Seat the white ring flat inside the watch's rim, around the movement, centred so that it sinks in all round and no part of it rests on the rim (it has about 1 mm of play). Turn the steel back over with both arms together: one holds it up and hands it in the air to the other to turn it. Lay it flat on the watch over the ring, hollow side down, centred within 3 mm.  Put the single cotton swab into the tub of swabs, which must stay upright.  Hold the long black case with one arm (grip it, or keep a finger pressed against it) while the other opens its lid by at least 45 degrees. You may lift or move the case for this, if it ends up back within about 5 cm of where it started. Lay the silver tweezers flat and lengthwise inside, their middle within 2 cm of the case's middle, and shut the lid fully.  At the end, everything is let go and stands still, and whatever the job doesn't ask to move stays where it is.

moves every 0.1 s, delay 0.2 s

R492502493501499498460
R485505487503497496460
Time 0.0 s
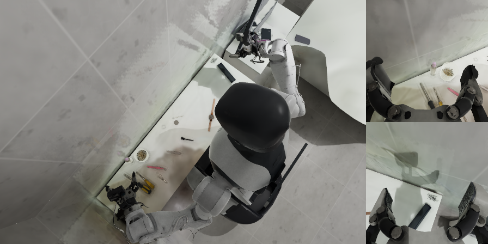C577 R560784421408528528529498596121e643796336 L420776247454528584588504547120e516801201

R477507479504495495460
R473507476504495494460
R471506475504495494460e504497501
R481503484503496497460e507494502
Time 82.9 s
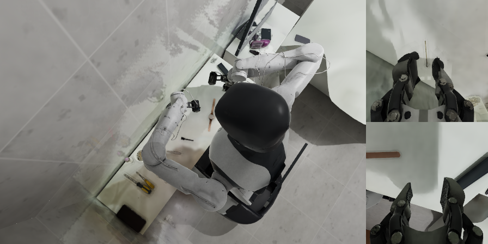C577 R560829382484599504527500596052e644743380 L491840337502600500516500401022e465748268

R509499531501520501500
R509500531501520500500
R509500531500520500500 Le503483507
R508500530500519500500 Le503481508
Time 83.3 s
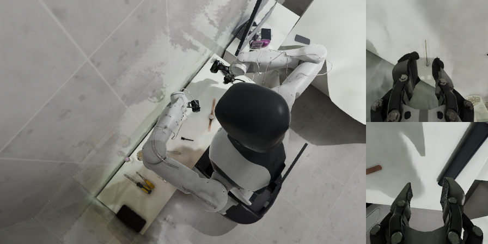C577 R563829393486598510554499584052e646742379 L490839337501600500515500401022e465744269

R505500520501511500500 L496499500
R504501517501509500500
R504502517500511500500
R505502518500512500500 Le504484507
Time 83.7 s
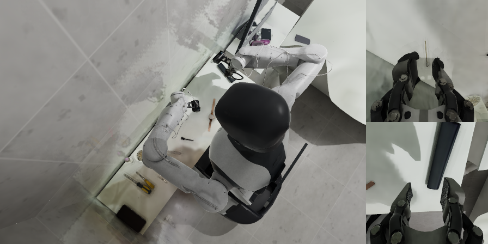C577 R566829402488598512569499572052e646742379 L490839337500600500515500401022e466740271

R503501512500508500500 Le505482508
R502504507500503500500 L497499500
R500507503500501500500
R501509501500502500500
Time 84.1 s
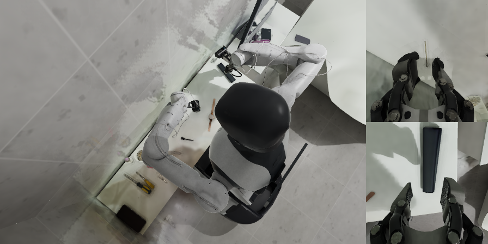C577 R567830407489598514577499564052e645742379 L490839337500600500515500401022e467737272

R502509500 Le505487506
R504510500 Le506485507
R504511500 L497499500
R504511499499501499500
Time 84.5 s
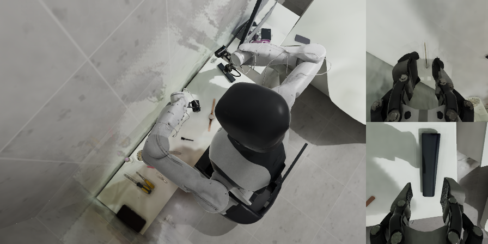C577 R566832408488598515578500562052e644743380 L490839337500600500515500401022e467735273

R504509498
R505506497
R504505497 Le504492504
R504504498 Le504493504
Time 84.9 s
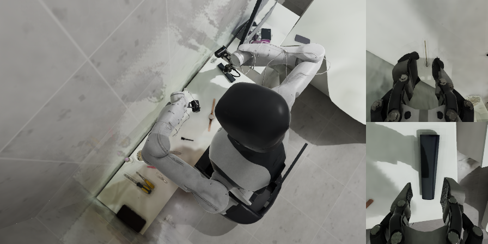C577 R566834409488598515579500562052e644743380 L490839337500600500515500401022e468734274

R504504498
R504504497
R503503498
R501502499
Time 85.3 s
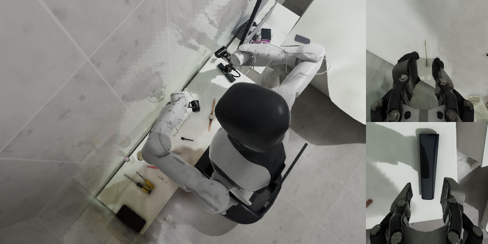C577 R567834408488598515579500562052e644743380 L490839337500600500515500401022e469732274

hold
hold
hold
hold
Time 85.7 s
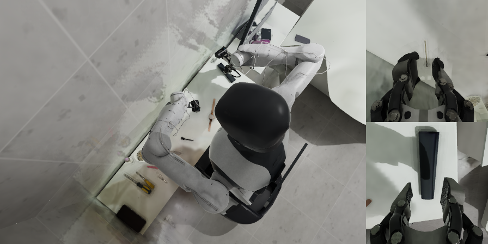C577 R567835408489598515579500562052e644743380 L490839337501600500515500401022e469732275

L502502500500499500500
L504504501
L505505501500499501500
L503504500
L503504499e505495506
L504505500500499500500e506495506
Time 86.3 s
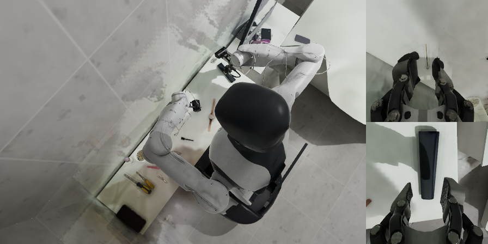C577 R567835408489598515579500562052e644743380 L492840338500600500517500401022e470732276

L503504501
L501502501
L502503500500499500500
L503505500
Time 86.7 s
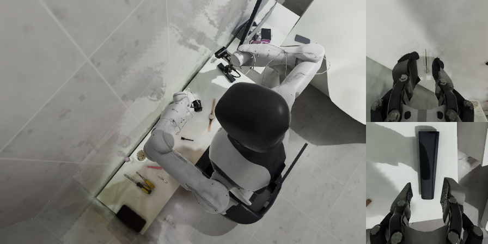C577 R567835408489598515579500562052e644743380 L493842338500600501518501402022e471732278

L504506500499499500500
L502507500e505500506
L501507500e505499505
L499506499
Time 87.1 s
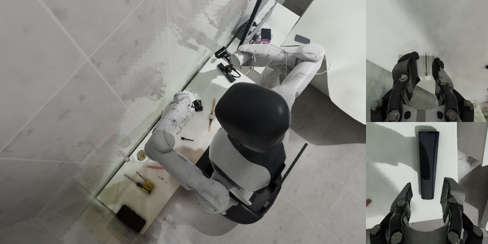C577 R567835408489598515579500562052e644743380 L495844338500600500519500402022e472732278

L499504500
L499503500
L499503500
L499503500
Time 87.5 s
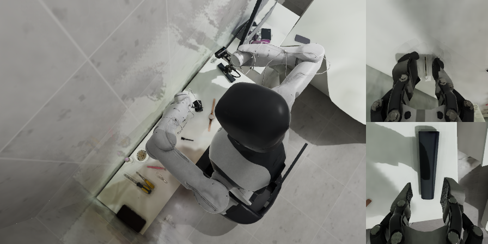C577 R567835408489598515579500562052e644743380 L495845338500600500519500402022e473733280

L500504500
L500504500
L500504500e503498503
L500500500
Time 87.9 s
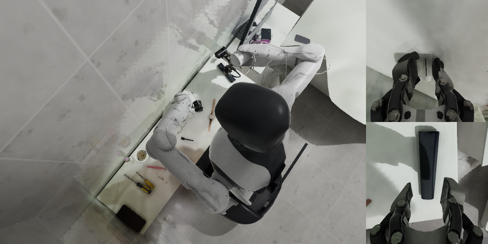C577 R567835408489598515579500562052e644743380 L494846338500600500519500402022e474733280

L500500500
hold
hold
hold
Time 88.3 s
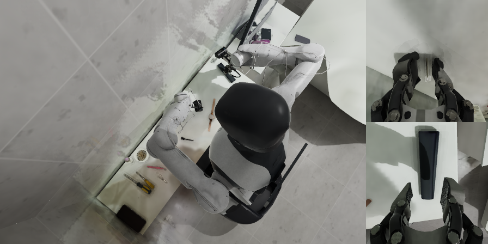C577 R567835408489598515579500562052e644743380 L495846339500600500519500402021e474732281

hold
L500501500500500500478
L500501500500500500478
L500500500500500500489
hold
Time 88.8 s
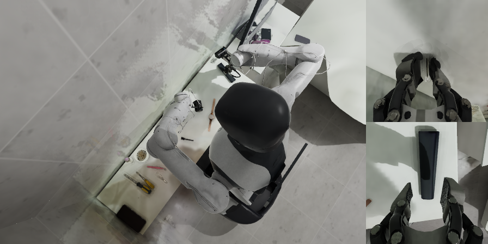C577 R567835408489598515579500562052e644743380 L495846339500600500519500402002e474732281

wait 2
L500490500
L500480500
L495473495504495498498
L491472490508490496498
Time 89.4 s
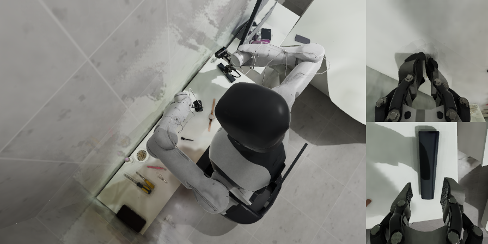C577 R567835408489598515579500562052e644743380 L495843338500600499519499402002e473730278

L487477484509486495498
L488480483509485494498
L488483481510485493498
L488483482510485493498
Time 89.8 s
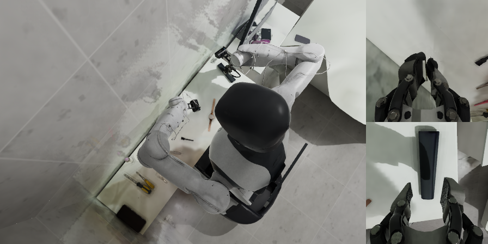C577 R567835408489598515579500562052e644743380 L490834333505599512537509407002e465723267

L488484481510485494498
L488485480510485494498e482502448
L488486479509485494498e484506446
L489486482510484493498
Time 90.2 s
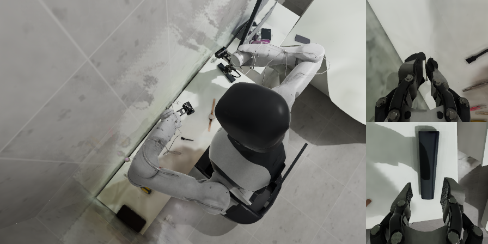C577 R567835408489598515579500562052e644743380 L485828326510596528557518420002e457721248

L489487482510485494498
L488488481510485494498
L488489480510485494498
L487489480510484494498
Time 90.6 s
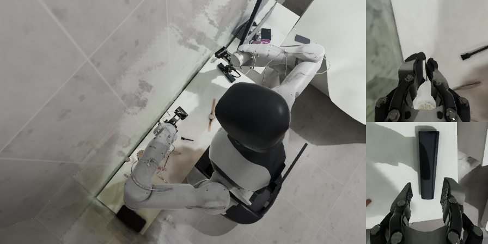C577 R567835408489598515579500562052e644743380 L480823319510590543575522437002e454723228

L487489480510484494498
L487490481510485494498
L488491481510485494498e514516451
L487491481510484493498e517517452
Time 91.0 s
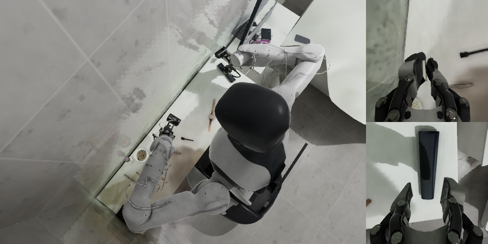C577 R567835408489598515579500562052e644743380 L474819311506581558588523459002e456726208

L488492481510484493498
L487492482510484494498
L488494480509484494498
L488494480509484494498
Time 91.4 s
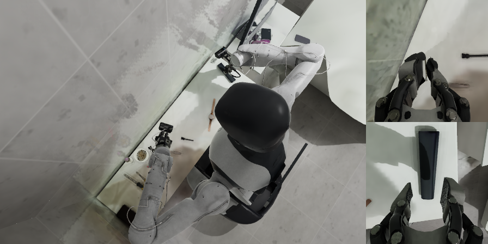C577 R567835408489598515579500562052e644743380 L469815304498572569597519483002e463731191

L488495480510485493498
L489496481509486494498
L492499487505490496498
L495499490505492497498
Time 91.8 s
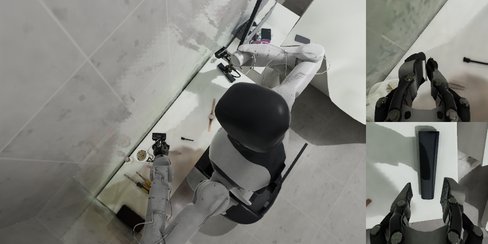C577 R567835408489598515579500562052e644743380 L463813296488562577599511506002e472734179

L494498490506492497498
L494499489504492496498
L495499491503493497498
L497499495503496499498
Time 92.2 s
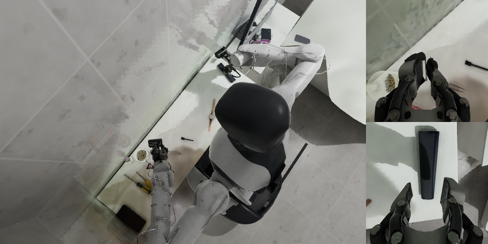C577 R567835408489598515579500562052e644743380 L461812292483558580598506517002e477735174

L498499495502496498498
L497499495502496498498
L496499495503495498498
L496499494503495498498
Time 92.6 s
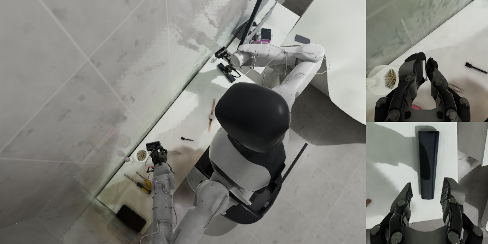C577 R567835408489598515579500562052e644743380 L460812290479555581597503523002e480736171

L497500494502496498498
L499500497
hold
hold
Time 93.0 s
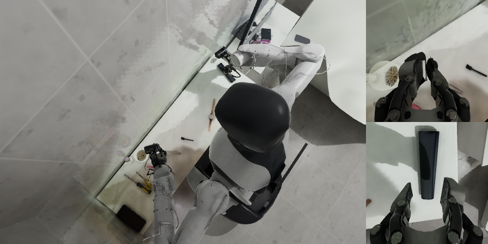C577 R567835408489598515579500562052e644743380 L458812289477553581596500528002e482736170

hold
L492497497
L484496495
L470494494
L463493493
L466494493
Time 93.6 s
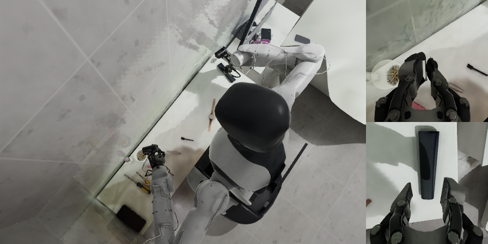C577 R567835408489598515579500562052e644743380 L454811287478554581596498527002e484736169

L466498493
L464501492
L468501493
L477511496
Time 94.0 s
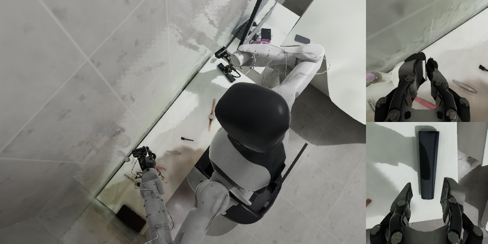C577 R567835408489598515579500562052e644743380 L441811284477554581596499528002e483736170

L485520498
L490523497
L495520497
L498517499
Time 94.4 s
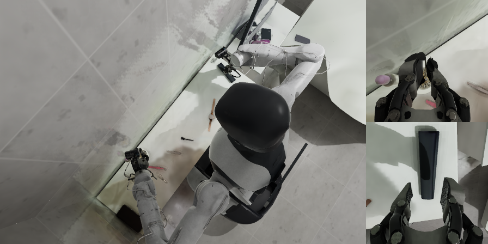C577 R567835408489598515579500562052e644743380 L434815283476553582596500528002e478735173

L500516499
L500513500
L500510500
L500508500
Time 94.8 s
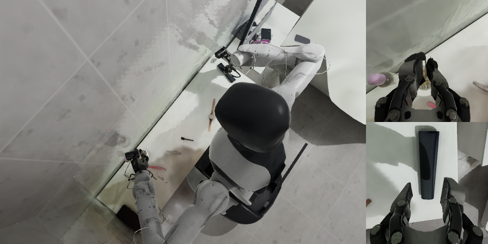C577 R567835408489598515579500562052e644743380 L434821283476553581596500528002e474735177

L500507499
L500507499
L499505500
L499505500
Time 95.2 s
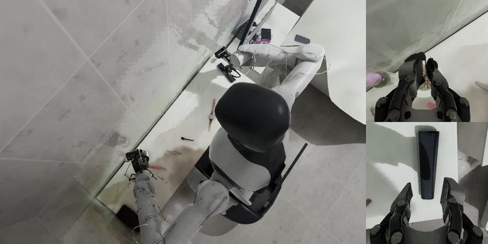C577 R567835408489598515579500562052e644743380 L434825283476553581596500528002e472735179

L499505500
L500504499
hold
hold
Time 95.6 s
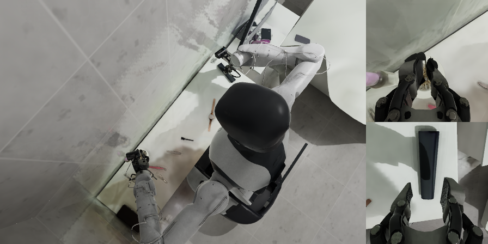C577 R567835408489598515579500562052e644743380 L434826282476553581596500528002e471735180

hold
L500500500500500501514
L500500500500500501512
L501500501500500500508
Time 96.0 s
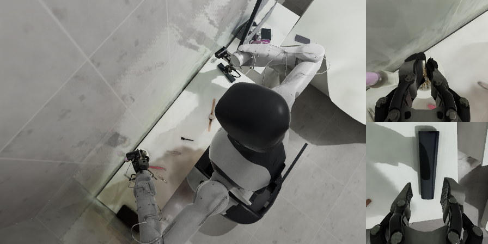C577 R567835408489598515579500562052e644743380 L433826282476553581596500528004e471735180

hold
hold
hold
hold
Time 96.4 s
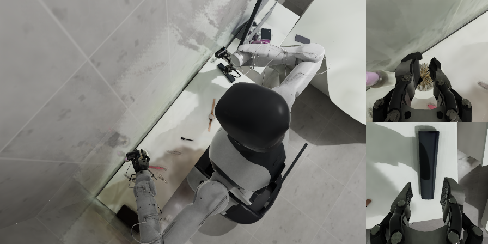C577 R567835408489598515579500562052e644743380 L434826282476553581596500528012e471735179

hold
L500494500
L500487500
L504474502
L509466505
L512468507
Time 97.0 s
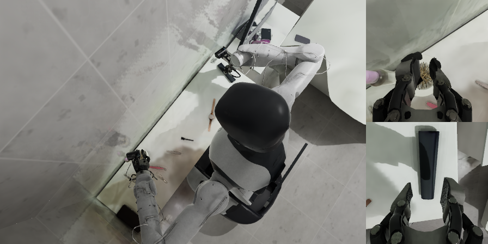C577 R567835408489598515579500562052e644743380 L435823282476555580596500528012e474735177

L512473507
L507484504
L501492502
L498497500
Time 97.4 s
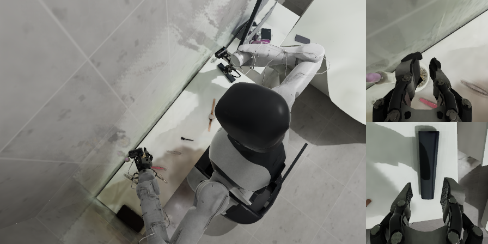C577 R567835408489598515579500562052e644743380 L440813284477554581596499528012e480736171

L497498500
L497498500
L498498500
hold
hold
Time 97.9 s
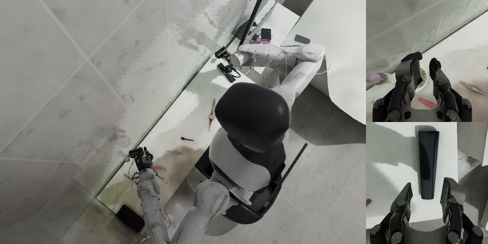C577 R567835408489598515579500562052e644743380 L440813284476553581596500528012e481736171

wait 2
R500503500
R500505501
R501506500
R501507500
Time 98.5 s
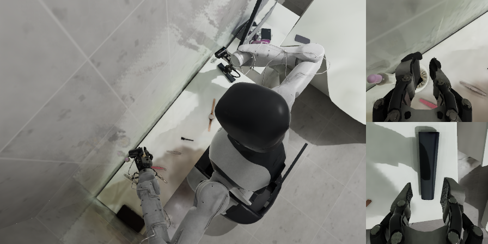C577 R567835408489598515579500562052e644743380 L440813284476553581596500528012e481736171

R501508500
R501508500
R501508499
R501508499
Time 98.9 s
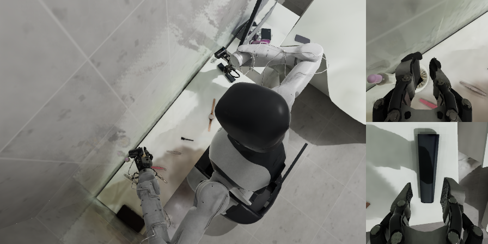C577 R567837409489598515579500562052e643744381 L440813284476553581596500528012e481736171

R501507499
R501508500
R501508500
R501508499
